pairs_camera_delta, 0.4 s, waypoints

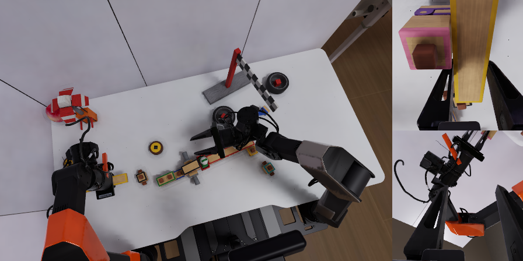R -2 49 679, -96 24 17, 29 90 33, 46. L -287 173 740, -2 25 97, -24 -94 24, 31. Camera 823, 0 -28 -96

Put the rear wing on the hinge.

R: position x=+30 y=+2 z=+3 rotation rx=+6.0 ry=-0.1 rz=+1.9 grip=+1 | L: position x=-2 y=+4 z=+16 rotation rx=-1.5 ry=+1.5 rz=+0.6 grip=-31
